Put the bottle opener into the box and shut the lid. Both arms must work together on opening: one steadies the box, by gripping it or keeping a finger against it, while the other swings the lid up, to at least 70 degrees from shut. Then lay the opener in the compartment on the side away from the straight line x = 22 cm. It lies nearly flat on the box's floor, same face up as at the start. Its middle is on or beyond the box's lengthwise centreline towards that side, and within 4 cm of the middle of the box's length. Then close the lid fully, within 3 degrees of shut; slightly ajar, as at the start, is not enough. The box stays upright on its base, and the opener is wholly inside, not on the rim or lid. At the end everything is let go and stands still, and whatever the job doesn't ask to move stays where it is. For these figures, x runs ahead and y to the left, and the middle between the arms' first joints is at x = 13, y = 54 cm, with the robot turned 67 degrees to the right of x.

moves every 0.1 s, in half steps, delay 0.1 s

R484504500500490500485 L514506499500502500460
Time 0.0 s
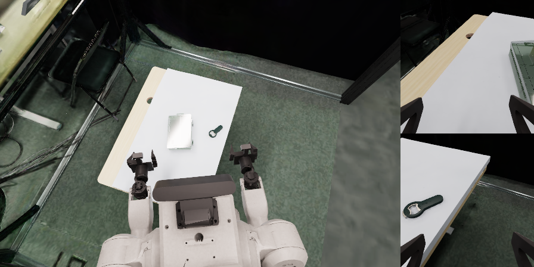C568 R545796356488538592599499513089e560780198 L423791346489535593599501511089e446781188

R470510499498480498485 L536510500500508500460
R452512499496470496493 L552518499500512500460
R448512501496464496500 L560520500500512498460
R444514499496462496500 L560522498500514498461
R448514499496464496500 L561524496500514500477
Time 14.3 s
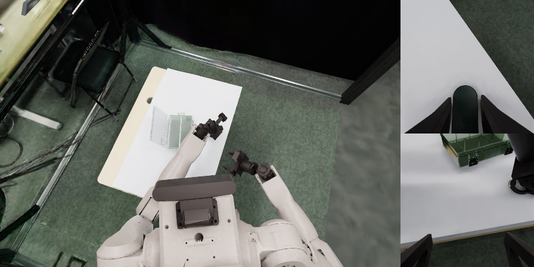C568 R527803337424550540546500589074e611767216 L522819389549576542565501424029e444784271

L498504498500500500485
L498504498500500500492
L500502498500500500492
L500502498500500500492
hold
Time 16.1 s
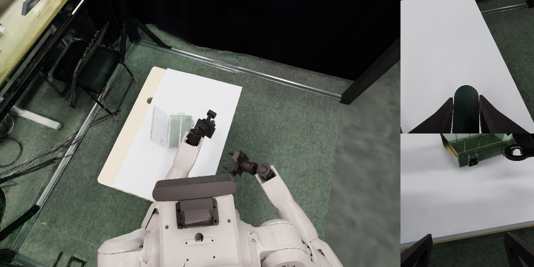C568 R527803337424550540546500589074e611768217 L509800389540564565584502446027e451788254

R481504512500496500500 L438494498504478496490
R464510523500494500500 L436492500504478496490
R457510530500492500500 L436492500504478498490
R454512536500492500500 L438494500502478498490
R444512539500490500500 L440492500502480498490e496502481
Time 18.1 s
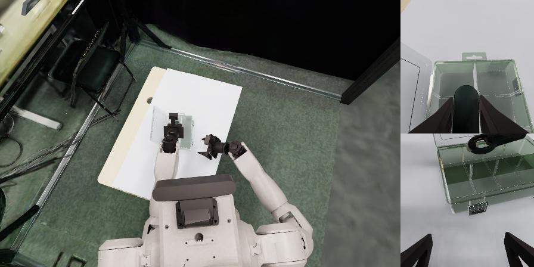C568 R494811358417550524527500596074e593782252 L461802389504563578600500494027e452790240

R483504504500496500500 L485490505e481500504
R489502505 L491490505e475502506
R494502501 L491490505
L493490505
R498502496 L499488506
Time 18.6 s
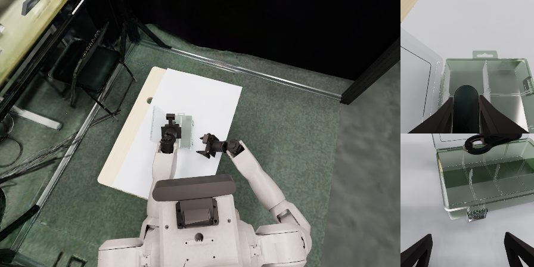C568 R491812360416550522526500597074e591782254 L458802388502563578600500497027e449790240

R496502496 L499488506
R498502498 L499490506
L500492504
hold
hold
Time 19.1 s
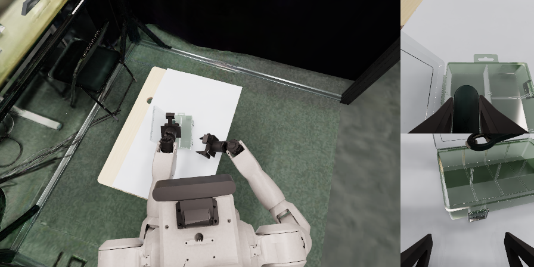C568 R491812360416550522525500597074e591782254 L458801389502562578600501497027e449790241

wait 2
R482506502500504500500 L506520499496498500505
R467512505500508500500 L510536499494498499500
R466510501500506500500 L510534499494498499500
R472508501 L504530498494500501500
R481510508500504500500 L498528498494500501500e475500506
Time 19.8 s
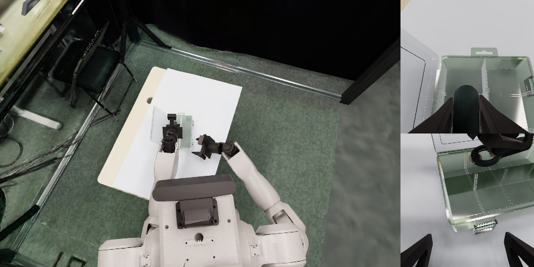C568 R485814359416549524527500596074e587784253 L459806389501564577600500498027e450790241

R487510513 L498528500492500501500e471500509
R487508511 L494526499494502501500
R489502509 L490516501
R487502507 L494514501496500500500
R489504507 L498514500
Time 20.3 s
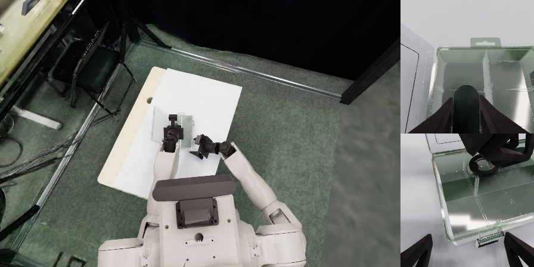C568 R482816360417550525529500596074e584785254 L460810389502567574600500498027e447790242

R489508509 L498516500496500500500e479500506
R489506509 L498516500e475500506
R493502507500502500495 L492512501498500504514
R497498506500502500495 L492506501498500502506
R500498504500500500490
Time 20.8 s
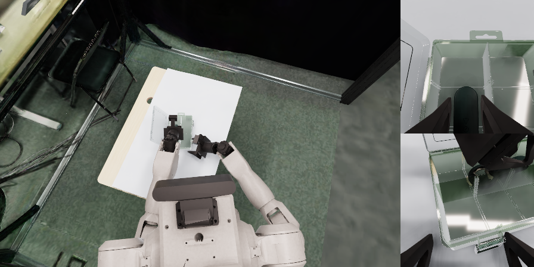C568 R480818361417550525529500596073e582786255 L460813388502569572600500497031e444790243

R500498502500500500490
R500498502500500500490 L502504498
R500498500500500500490 L502504498
R500500500500500500490 L500504498
R500500500500500500495
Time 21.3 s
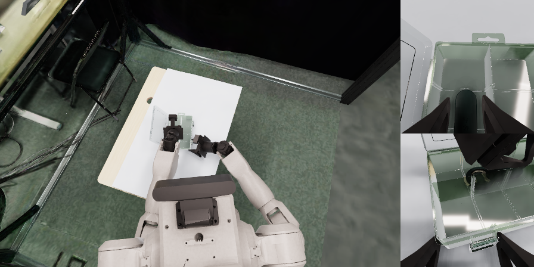C568 R480818362417550525529500596057e582786255 L459812389501569572600500498033e444790243

R500500500500500500495
R500500500500500500495
R500500500500500500505
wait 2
L500474496508502501500
L501444492514504499500
L497434470516506500500
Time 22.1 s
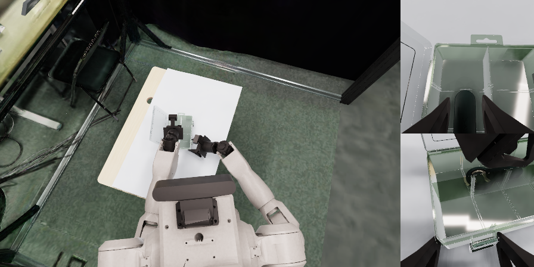C568 R480818362417550525529500596057e582786255 L460810389502567574600500497033e443790242

L493448447514510499500
L491462433510512501500e436498433
L485474428506510501495e428494435
L479474430504510500495
L475474429504510502490
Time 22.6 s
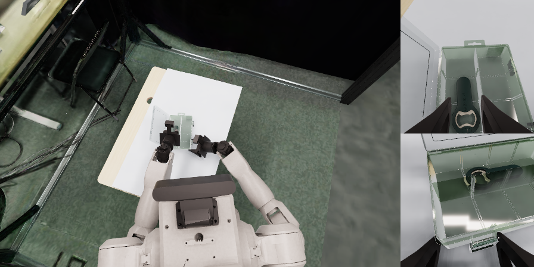C568 R480818362417550525529500596057e581786255 L459798376510560579599499488029e431790230

L485486450502508502490
L478486454500506502490
L471480447500508500490
L466468438502510500492e415470445
L470486455502506502494e425474463
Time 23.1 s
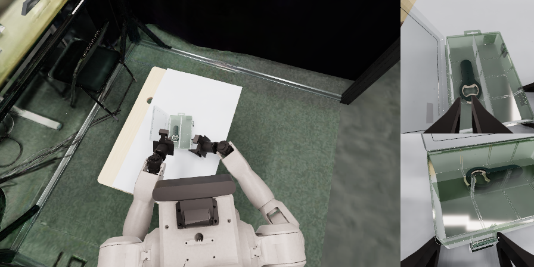C568 R480818362417550525529500596057e582786255 L453792363517559579598499480010e419787218

L457502464504506502495
L445506464506508501500
L438514456506512501500e403446444
L453514469504506504500e421456464
L455520492504508502500e431462485
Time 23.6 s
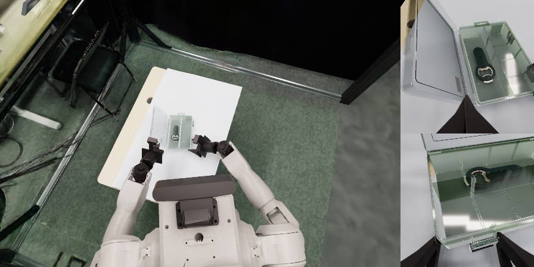C568 R480818362417550525529500596057e582786255 L441793354521556580597500474000e401778208

L449526509506510499500
L434534516506510501500
L447522511504504504500
L485510527
L511498551
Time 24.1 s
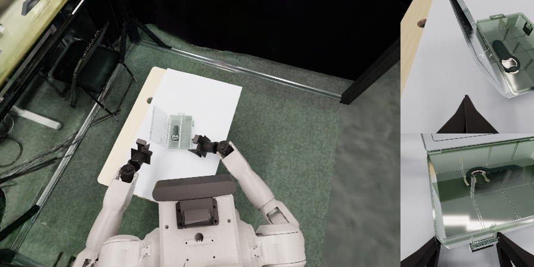C568 R480818362417550525529500596057e581786255 L429798357526553581595502468000e388772208

L529480549
L537458534
L559456512
L574462503
L568468501e520514518
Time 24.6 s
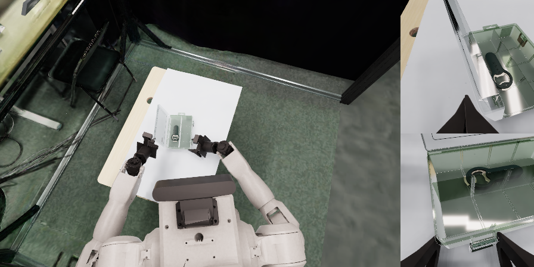C568 R480818362417550526530500596057e581786255 L438794363527554580595501468000e392776216

L564478504e520514520
L566486504
L562492504
L568506501
L566520500
